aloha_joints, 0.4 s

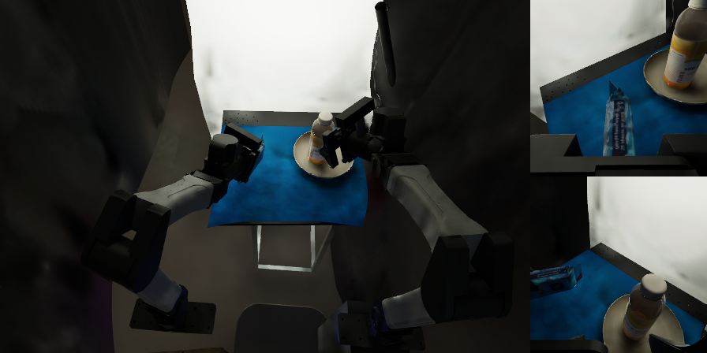R joints 9 86 62 -6 -27 -20, 416 -121 196, 70 57 -43, 66 -74 9, 73. L joints -18 89 45 14 4 10, 401 110 101, 79 -34 -50, -45 -89 -11, 23. Camera -123 27 852, 55 3 -84, 7 -100 1
[-0.318, 1.557, 0.793, 0.243, 0.078, 0.168, 0.32, 0.150, 1.495, 1.086, -0.103, -0.479, -0.353, 0.99]

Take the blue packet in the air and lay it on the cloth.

[-0.298, 1.663, 0.710, 0.430, -0.132, 0.009, 0.16, 0.226, 1.483, 1.067, 0.020, -0.146, -0.091, 1.00]
